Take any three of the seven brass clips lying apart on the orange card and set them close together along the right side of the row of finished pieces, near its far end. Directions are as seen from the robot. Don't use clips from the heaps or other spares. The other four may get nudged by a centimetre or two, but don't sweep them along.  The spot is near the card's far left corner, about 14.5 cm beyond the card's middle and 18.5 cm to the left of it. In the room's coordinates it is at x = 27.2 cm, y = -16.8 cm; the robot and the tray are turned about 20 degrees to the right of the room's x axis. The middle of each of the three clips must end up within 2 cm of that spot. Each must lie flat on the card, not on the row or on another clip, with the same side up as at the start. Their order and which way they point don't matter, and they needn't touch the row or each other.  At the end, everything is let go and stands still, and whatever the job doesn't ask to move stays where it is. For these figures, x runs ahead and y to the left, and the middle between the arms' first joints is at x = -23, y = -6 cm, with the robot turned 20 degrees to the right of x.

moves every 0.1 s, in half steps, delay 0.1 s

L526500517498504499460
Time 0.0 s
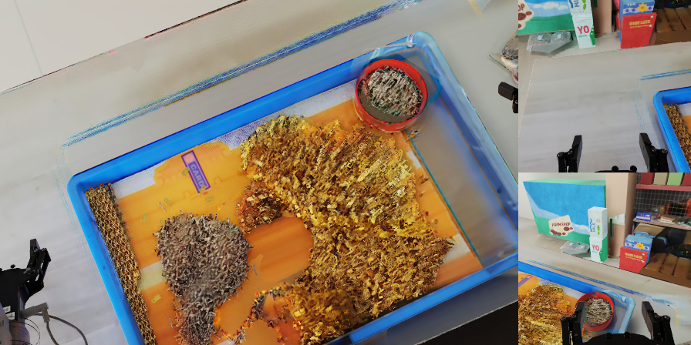C570 R575711361426527562564502576070e608727248 L415742309474557578595501531071e444731184

L550500534496508499460
L565498545496512499460
L538498530498508499476e483500530
L538498530498508499488e481498531
L547502537495510502500
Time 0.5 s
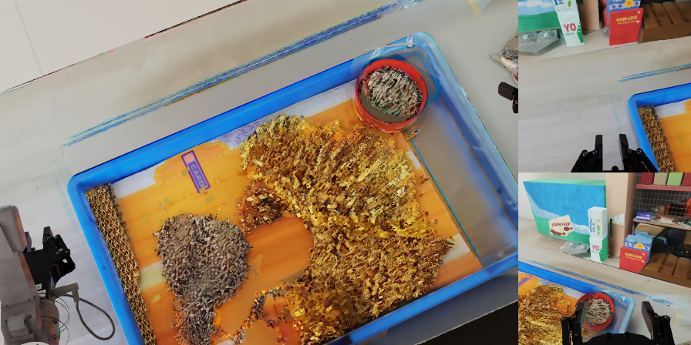C570 R575711361426527562564502576070e608727248 L425742316479559578597501525018e444732192

L565502545494512498500
L541498529496508499500
L538500530498506499500e485494531
L549508536496508499500e483494538
L563510545496512501500
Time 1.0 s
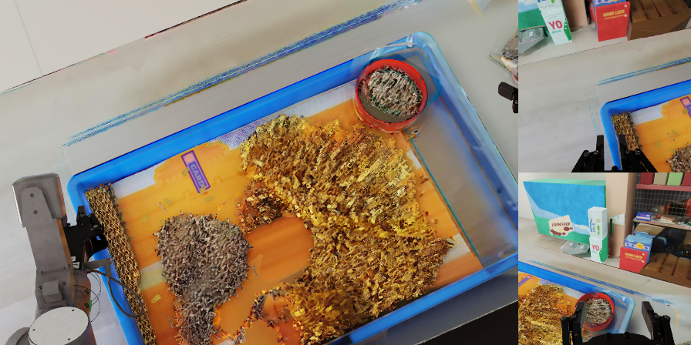C570 R575711361426527562564502576070e608727248 L437743324485563577598501518017e443733201

L539504528497508501500
L539508528496508499500
L547514535496510499500e486490540
L562518542496512499500e483486549
L533510526497506503500
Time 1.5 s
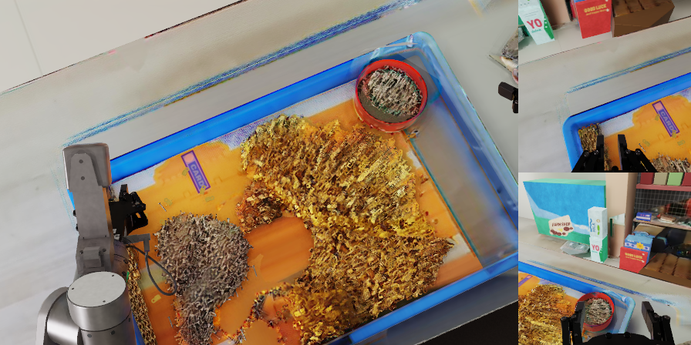C570 R575711361426527562564502576070e608727248 L450746333493565575600500509017e442732211

L535514527496506501500
L548522533496510499500e486486540
L555528536496512499500e481480542
L528518524497508503500
L523516519496506501500
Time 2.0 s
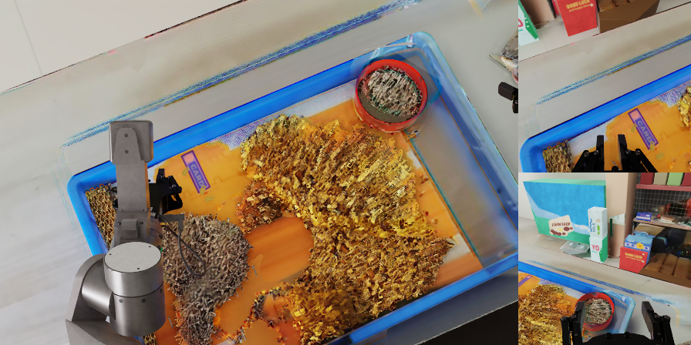C570 R575711361426527562564502576070e608727248 L460751340498568573600501502017e439729219

L527516520496506499500
L528518518e485484525
L520514515500504500500e478482522
L511512512499504504500
L511510510
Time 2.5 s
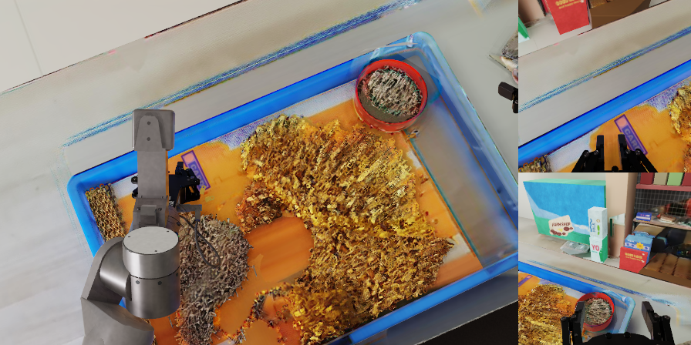C570 R575711361426527562564502576070e608727248 L466755344501569572600500498017e437726225

L514506509498504499500
L512506508e484486516
L510506508e482484515
L506508508
L505504504
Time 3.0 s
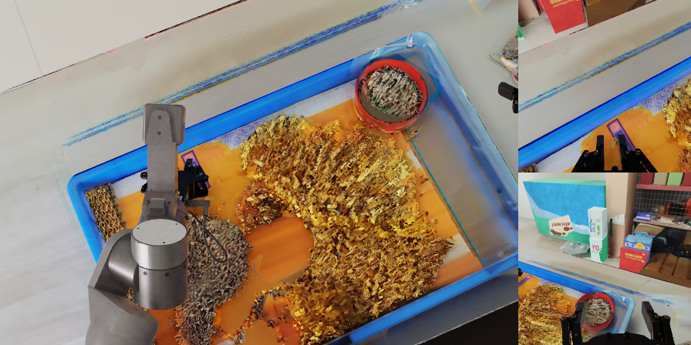C570 R575711361426527562564502576070e608727248 L468758346503570571600500496017e436724228

hold
hold
hold
L502506501
L502514501
L503520499
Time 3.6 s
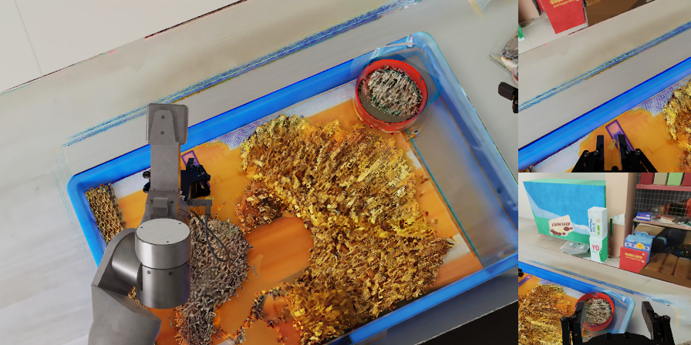C570 R575711361426527562564502576070e608727248 L469758347502570571600500496017e435724228

L501520498e487492502
L499520496e485490501
L494516498
L498514499
L498508499
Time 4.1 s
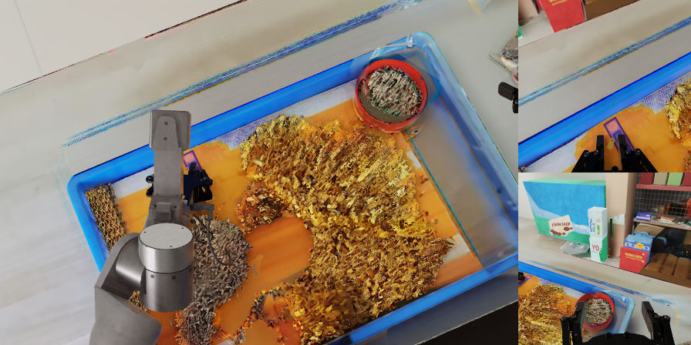C570 R575711361426527562564502576070e608727248 L469762346503570571600500496017e434723228

L498504499
L498504499
L498504499
L498504499
L498504499
L499504497
L499504497
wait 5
L501502498498502499490
L501502498498502499491
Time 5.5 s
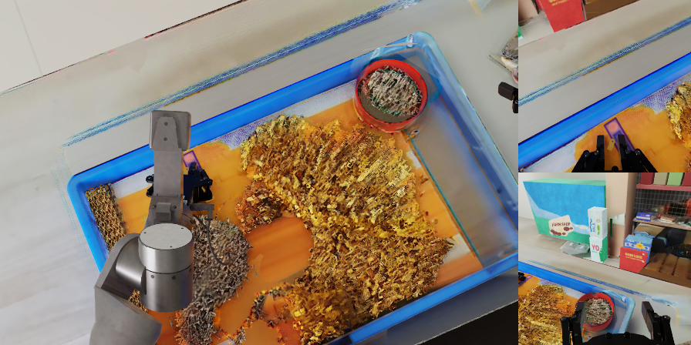C570 R575711361426527562564502576070e608727248 L469763347503570571600500496014e434723228

L503502499500502500495
hold
hold
hold
L506488500
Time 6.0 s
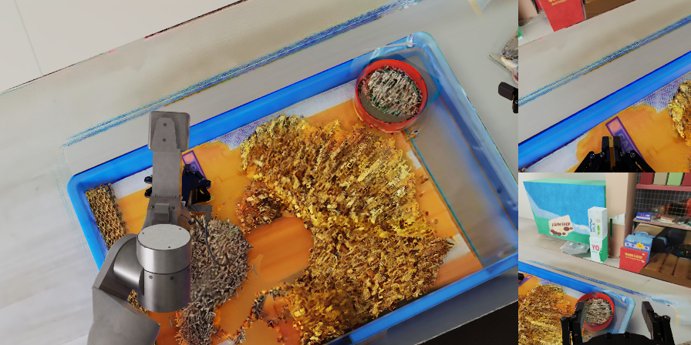C570 R575711361426527562564502576070e608727248 L469763347503570571600501495005e433723228

L509476499
L477474494500488500500
L443476489503474499500
L453488488501480498500
L456494485501482498500
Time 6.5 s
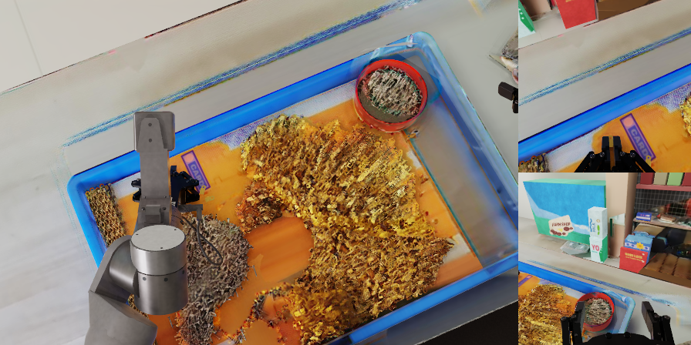C570 R575711361426527562564502576070e608727248 L463760344496571571600501505005e434724226

L452494486503480499500
L449498487501480498500e494502485
L471498492500488500500e491496495
L473494497502490501500
L478494497502490501500
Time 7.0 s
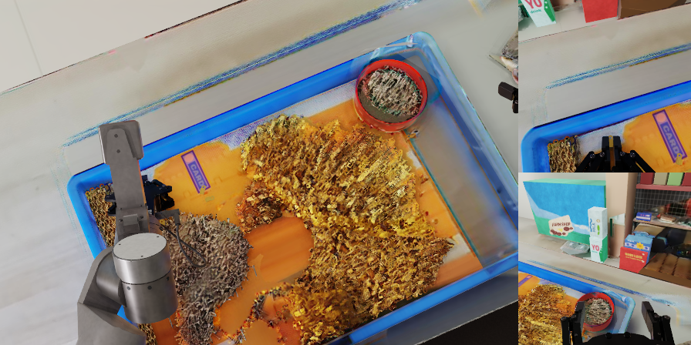C570 R575711361426527562564502576070e608727248 L454761341487571569598501518005e434725223

L474496495502488501500
L480498495501490498500
L484498497501492498500
L484496497503494499500
L484498497503494499500
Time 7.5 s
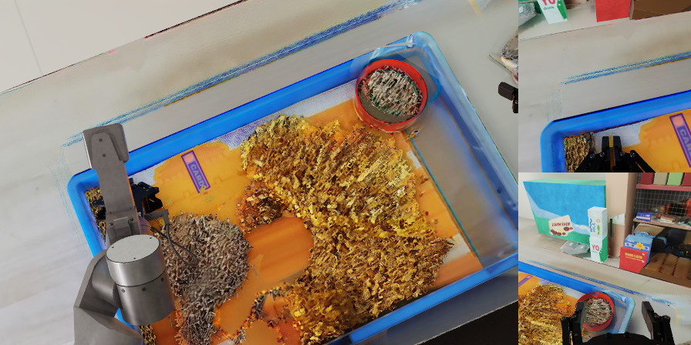C570 R575711361426527562564502576070e608727248 L449761339482571568597501525005e434725222

L482498496502492501500
L486496497500494500500
L494496500
L497494503
L497494503
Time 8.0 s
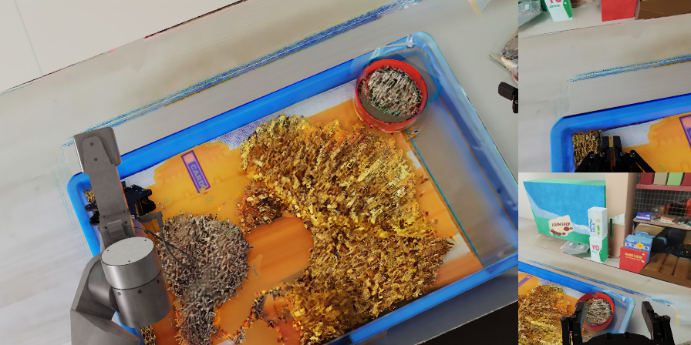C570 R575711361426527562564502576070e608727248 L446761338480571567596501528005e434726221

L497494503
L497494503
L497494503
L499494504
L499496502
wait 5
L500504500
L498510499
L501516496
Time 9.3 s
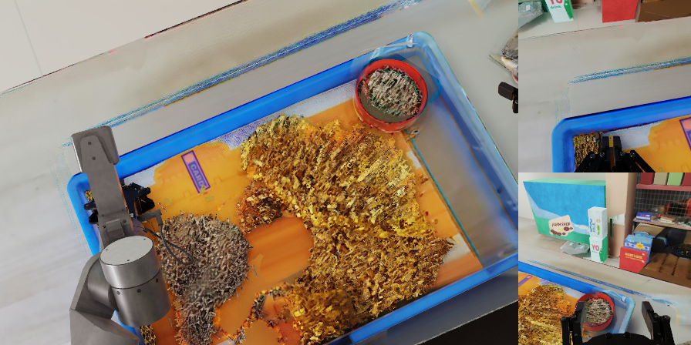C570 R575711361426527562564502576070e608727248 L446761339479570568596500529005e434726221

L502516494
L501512496
L501508498
L501506498
L503504499
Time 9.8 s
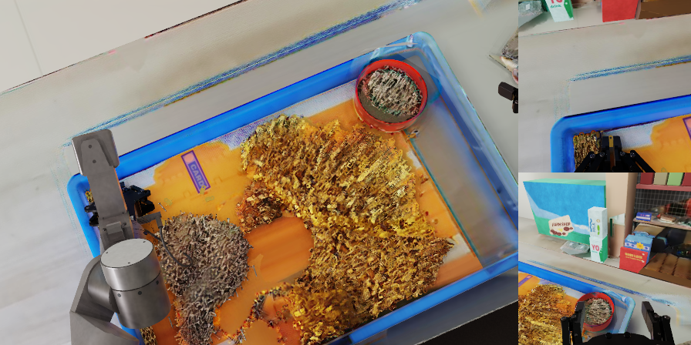C570 R575711361426527562564502576070e608727248 L446763339479571568596500529005e434726220

L503504499
L503504499
L503504499
L503504499
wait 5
L500500500500500500507
L500500500500500500507
L500500500500500500505
hold
hold
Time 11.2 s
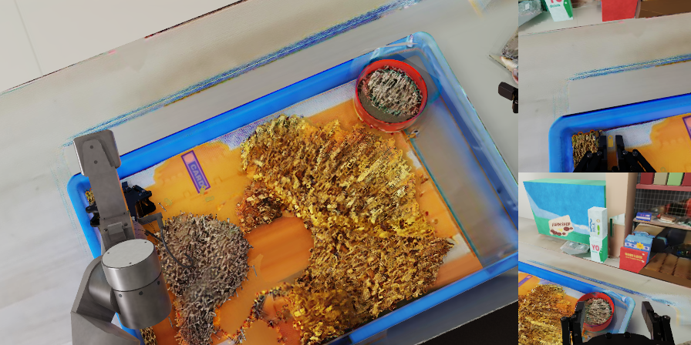C570 R575711361426527562564502576070e608727248 L446763339479571568596500529010e434726220

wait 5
L500498500
L500494500
L502484501
L506472502
L534472505
L561478506503504499500
L568488504503506499500
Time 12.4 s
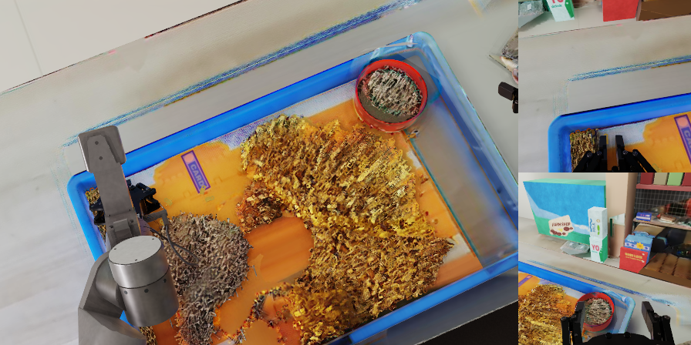C570 R575711361426527562564502576070e608727248 L450759338479571567596501529011e437727222

L565496501500506500500
L564498503
L563500502500504500500e542514508
L535502502e529512501
L528506499
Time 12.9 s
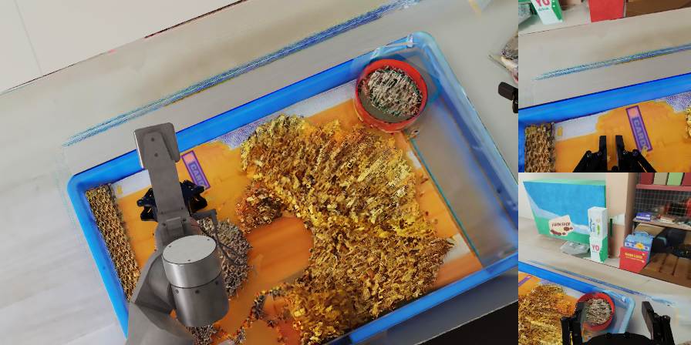C570 R575711361426527562564502576070e608727248 L465759339482571568597501525011e444729225

L525504500500502500500
L532504500
L525504502
L518504502
L516502501
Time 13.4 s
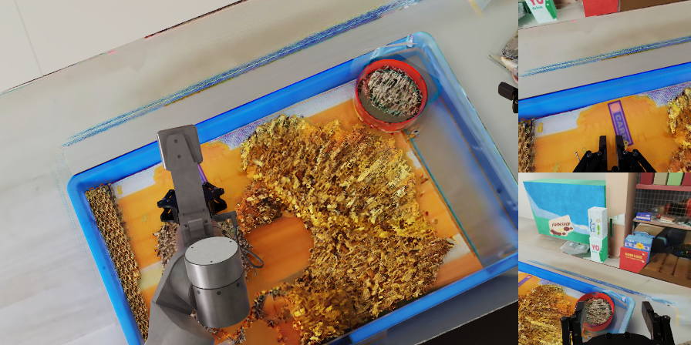C570 R575711361426527562564502576070e608727248 L471760339483571568597501523011e448730226

L515502501
L516502501503502499500
L515502501
L509502499e513504498
Le513504498
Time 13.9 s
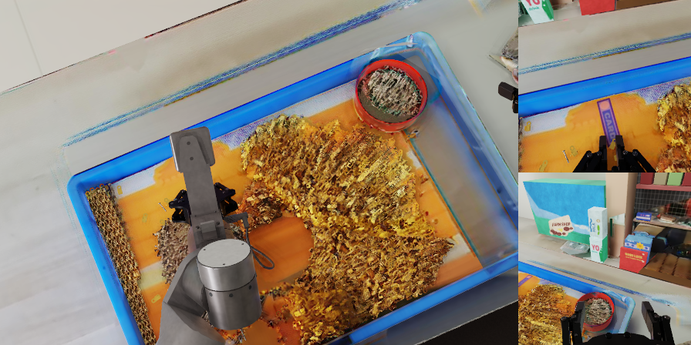C570 R575711361426527562564502576070e608727248 L475761339484570569597500523011e450731226

hold
hold
hold
L500504500500500500506
L502510501500500500506
L502516501
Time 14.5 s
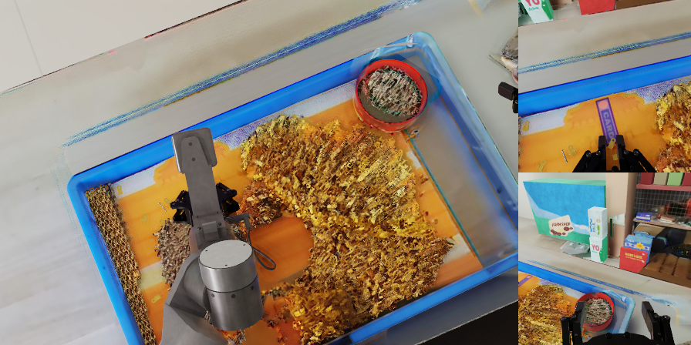C570 R575711361426527562564502576070e608727248 L475761339484570569597500523014e451731225

L501512498
L499506497
hold
hold
hold
L498502499500500500490
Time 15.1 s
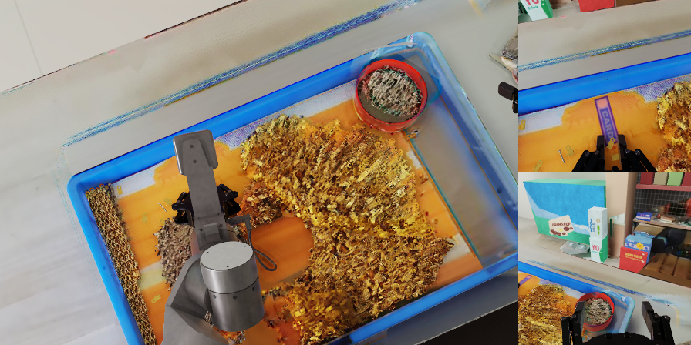C570 R575711361426527562564502576070e608727248 L475763339484570569597500523016e451731225

L500502500500500500490
L502502501500500500495
hold
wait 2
L504488501498500499507
L506476502
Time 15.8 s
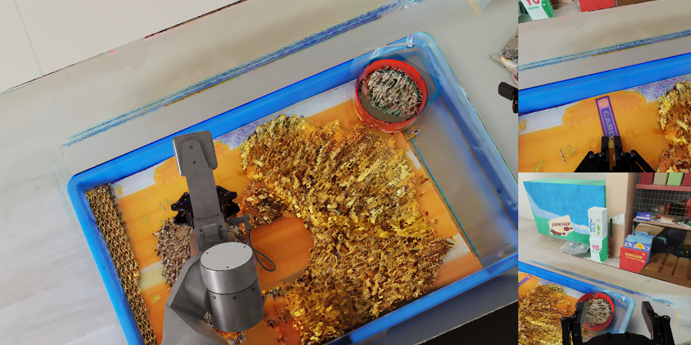C570 R575711361426527562564502576070e608727248 L475763339484571569597500523006e451731225

L475474500502498501500
L441478499502494501500
L436488497502494501500
L436490497502494501500
L436494497
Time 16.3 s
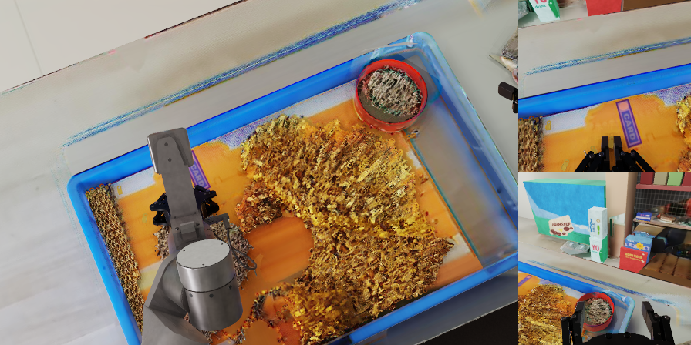C570 R575711361426527562564502576070e608727248 L467760338482571568597500525006e448731224

L437494498502494501500
L464492500
L472494501
L473498499
L465498498500496500500
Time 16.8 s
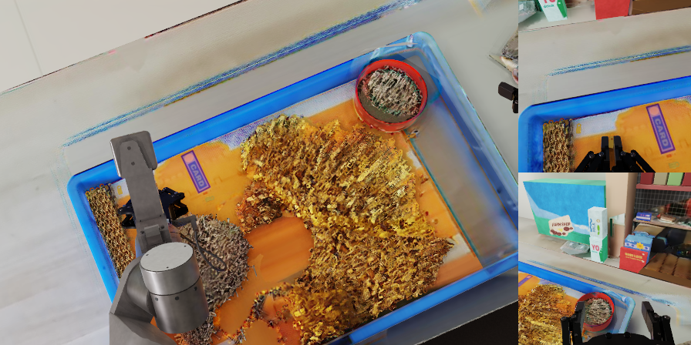C570 R575711361426527562564502576070e608727248 L456760337480571568596500528006e443730221

L474496502e498500495
L478496501
L482498498
L482500498
L483498501502498501500
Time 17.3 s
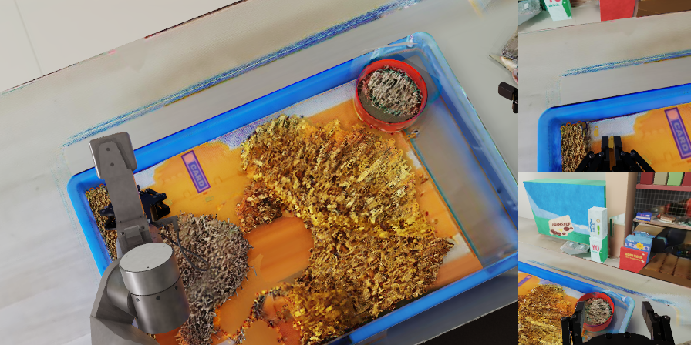C570 R575711361426527562564502576070e608727248 L451761337479571567596500529006e441730219

L483498501
L487498500
L492498499
hold
hold
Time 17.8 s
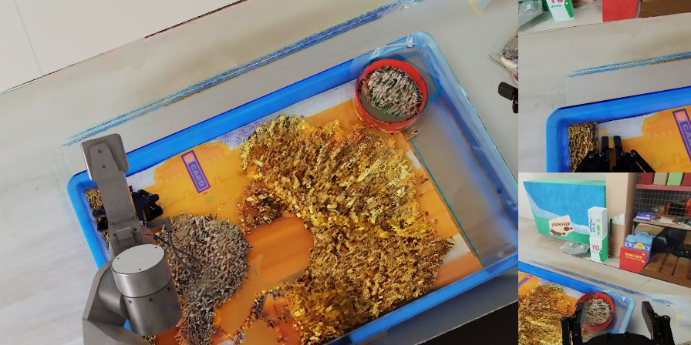C570 R575711361426527562564502576070e608727248 L449761337479570568595500530006e439729218

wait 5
L502506501
L501512503
L502518501
L502516501
L503510499
L503506499
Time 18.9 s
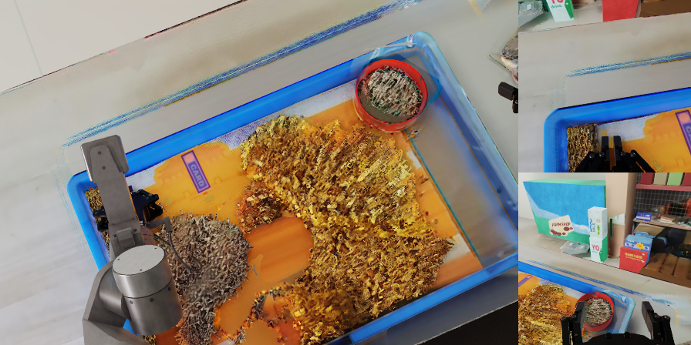C570 R575711361426527562564502576070e608727248 L448763337478570568595500530006e439729218

hold
hold
L501502498498500499514
L501502498498500499506
hold
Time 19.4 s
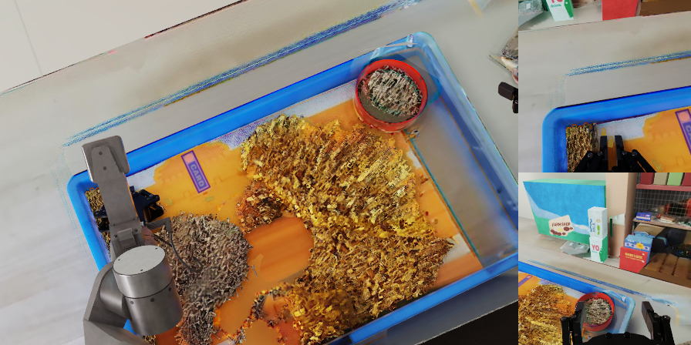C570 R575711361426527562564502576070e608727248 L449763337479570568595500530011e439729218

hold
hold
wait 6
L502498501
L502496501
L504484501
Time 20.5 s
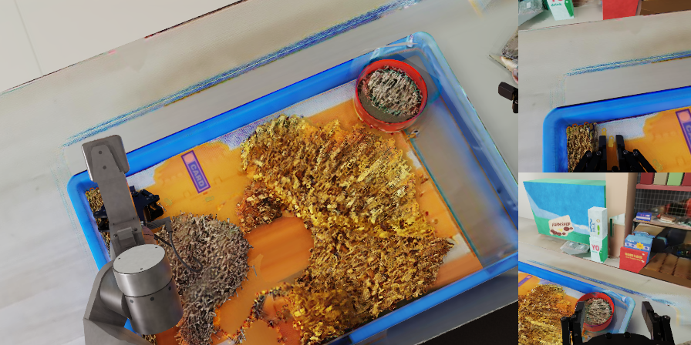C570 R575711361426527562564502576070e608727248 L449763337478571567595500530012e439729218

L506474502
L515474493504508499500
L520480484504514499500
L519494475502514501500
L513496486500508500500
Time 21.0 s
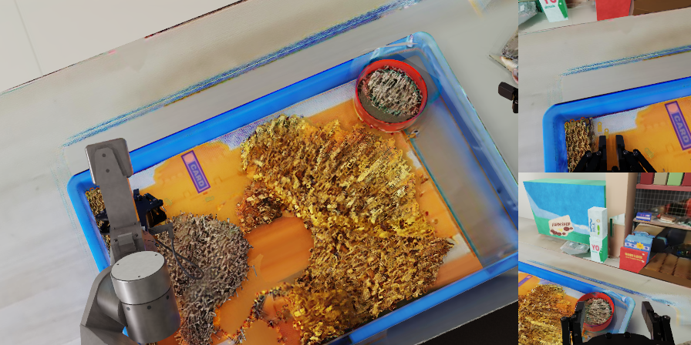C570 R575711361426527562564502576070e608727248 L451760334482571568597500525012e438729217

L510498489500506500500
L510498489502508501500e476490490
L513500487502508501500e472488488
L510496491502508501500
L511494493503508499500
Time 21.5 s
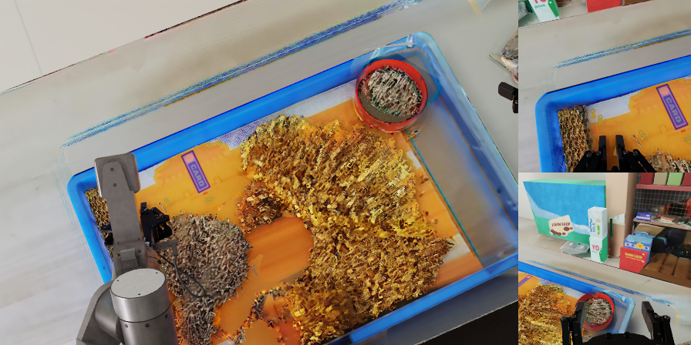C570 R575711361426527562564502576070e608727248 L454761330487571569598501518012e434727213

L510496491502506501500
L509496492502506501500
L508496496
L502496501
L503496503
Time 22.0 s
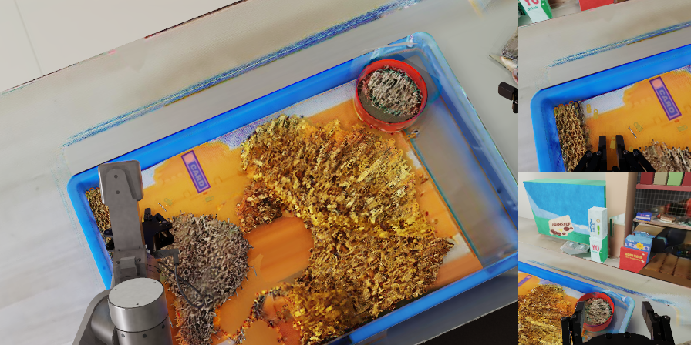C570 R575711361426527562564502576070e608727248 L455761329490571569599501514012e431726211

L504496501
L503494503
L503494503
L503494503
L503494503
L503494503
L502494501
L502496501
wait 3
L500506500500500500505
L500512500500500500505
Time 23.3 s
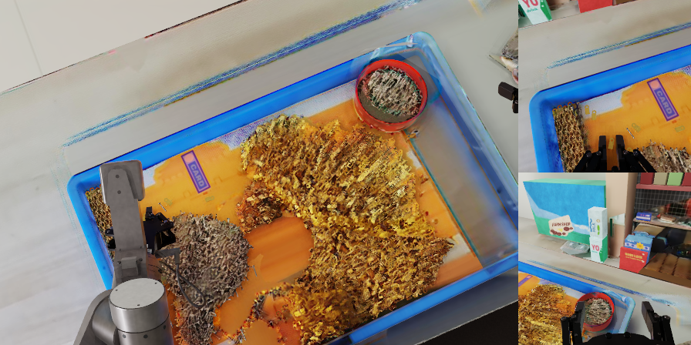C570 R575711361426527562564502576070e608727248 L455761329490571570599500514012e431726211

L499516497
L499514497
L499510497
L501506498
L501504498
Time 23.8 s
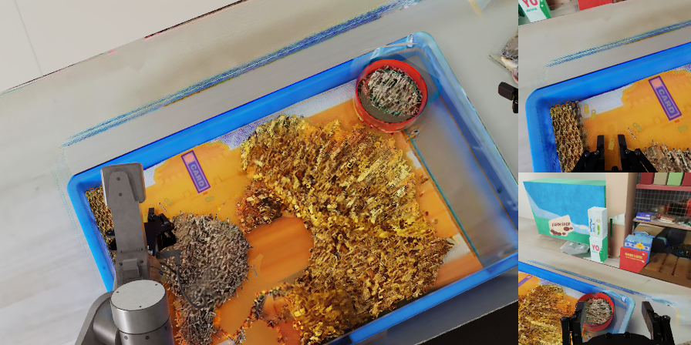C570 R575711361426527562564502576070e608727248 L455763329490570570599500514016e431726211

L501504498
L501504498
L501504498
L501504498
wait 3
L501502498500500500491
L501502498500500500491
L501502498500500500495
hold
hold
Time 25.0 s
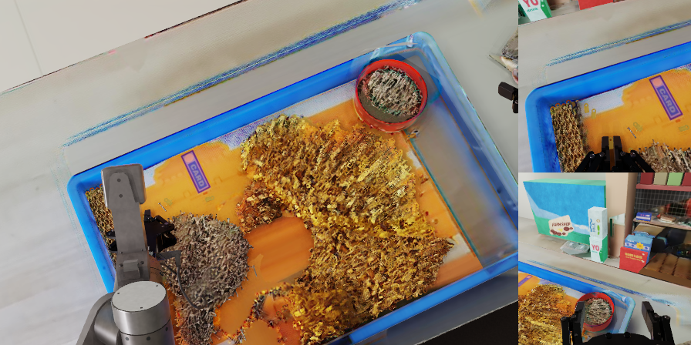C570 R575711361426527562564502576070e608727248 L455763329490570570599501514005e432726211

hold
L503488499
L506476500
L492476510501488498500
L479482518503478499500
L478490516503478499500
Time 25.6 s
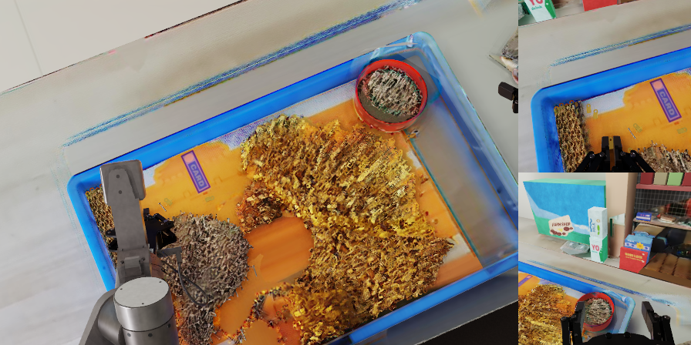C570 R575711361426527562564502576070e608727248 L454761329486571569598501519005e433727212

L489494509501488498500
L490496509500490500500
L486498510502488501500
L485496512503486499500
L483496511500486500500
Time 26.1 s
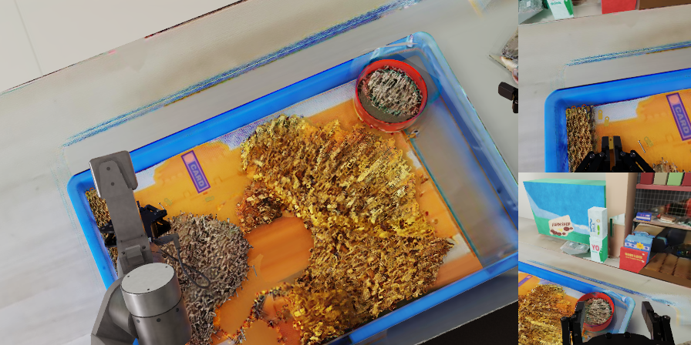C570 R575711361426527562564502576070e608727248 L451761331478571567595501531005e439730215

L486496510500488500500
L490494509503490499500
L493492508503494499500e520508503
L496492507e516506501
L499496502
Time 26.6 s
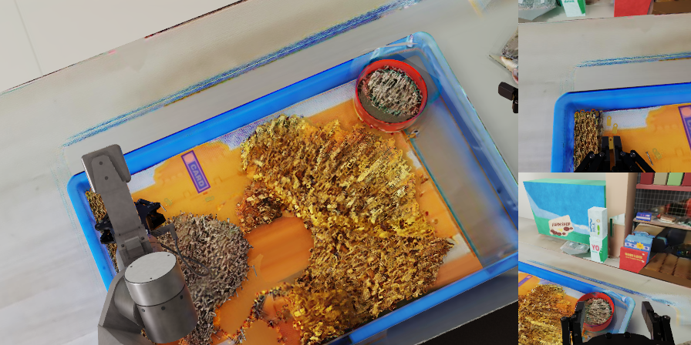C570 R575711361426527562564502576070e608727248 L449761333473571565592501538005e443731217

L497496501
L499494504
L499494504
L497494503
L497492503
L497492503
L497494503
L497494503
L497494503
L497494503
L497494503
L497494503
L499494502
L499494502
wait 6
L500506500
L500512500
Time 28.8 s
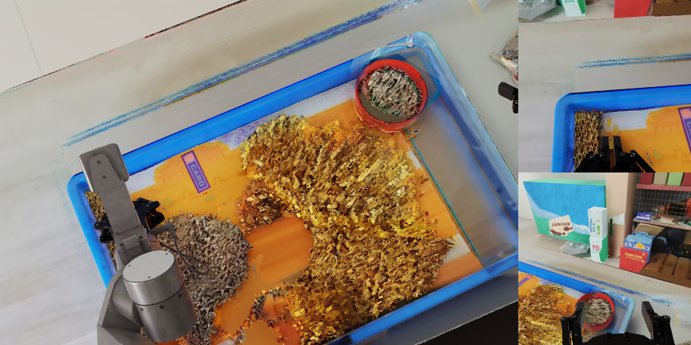C570 R575711361426527562564502576070e608727248 L448761333473571565592500538005e443731217

L500518500
L499518497
L499512497e511506493
L501508498e510506495
L503506497
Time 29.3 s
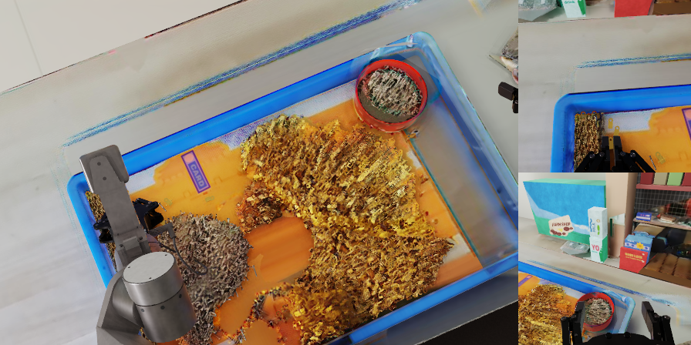C570 R575711361426527562564502576070e608727248 L448762333472570566592500538005e444731217

L501506496
L501506496
L501504498
L501504498
L501504498
L501504498
L501504498
L501504498
L501504498
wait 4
L500500500500500500506
L500500500500500500506
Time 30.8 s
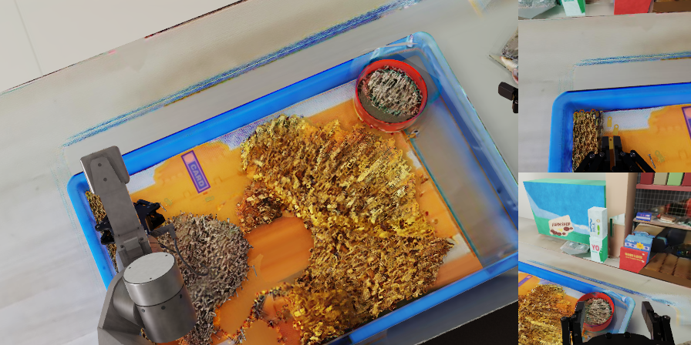C570 R575711361426527562564502576070e608727248 L448763333473571565592500538006e444732216

L500500500499500502505
hold
hold
hold
L500498500
L500496500
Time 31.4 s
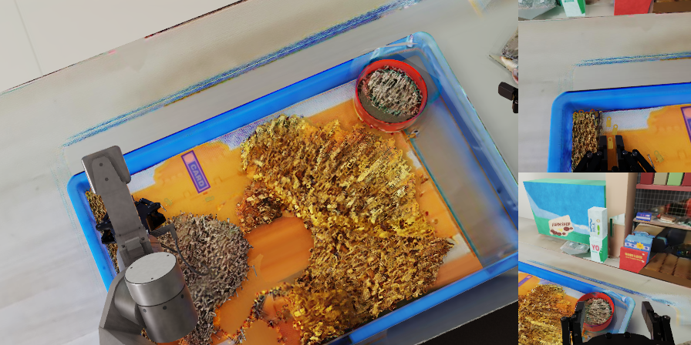C570 R575711361426527562564502576070e608727248 L448763333472571565592500538010e445732217

L504484501
L506474502
L511446499
L515426493e535510508
L530428481e545514498
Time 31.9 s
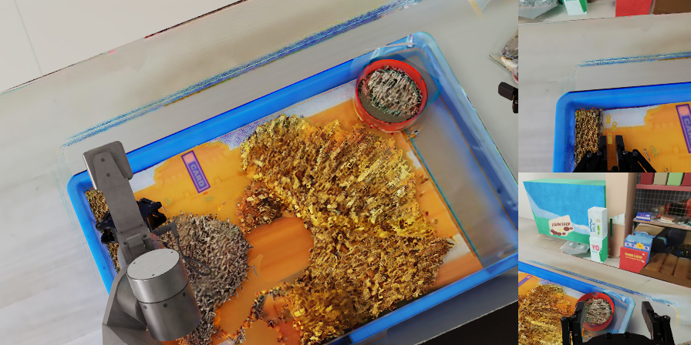C570 R575711361426527562564502576070e608727248 L449757332472571564592502538011e447732218

L543448468
L531474479
L515488494
hold
L502496501
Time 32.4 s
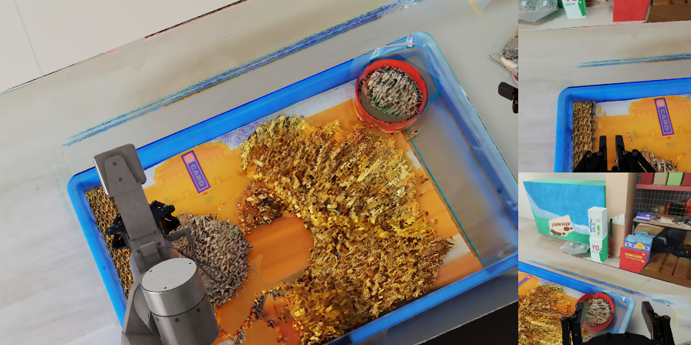C570 R575711361426527562564502576070e608727248 L455749328472571565592501538011e454734217

hold
hold
hold
hold
hold
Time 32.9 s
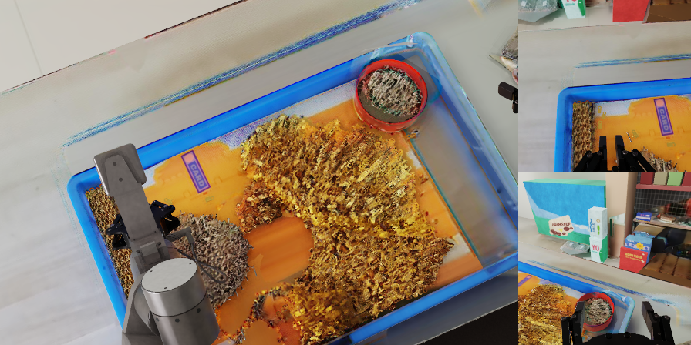C570 R575711361426527562564502576070e608727248 L455748328472571565592501538011e454734217

hold
hold
hold
hold
hold
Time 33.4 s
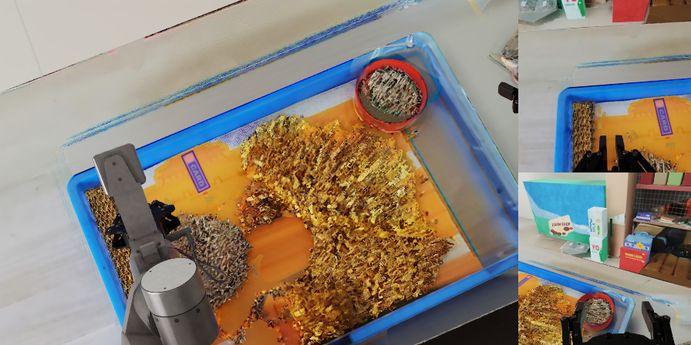C570 R575711361426527562564502576070e608727248 L455748328472571565592501538011e454734217

done
